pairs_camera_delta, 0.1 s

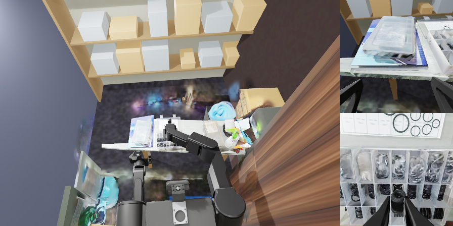R 6 178 1415, 2 46 89, 100 -7 1, 20. L -197 280 1350, -4 -56 83, 100 -5 1, 99. Camera 1335, -3 -55 -83

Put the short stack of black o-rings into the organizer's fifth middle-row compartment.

R: position x=+1 y=-2 z=-1 rotation rx=-0.2 ry=+0.6 rz=+0.0 grip=-11
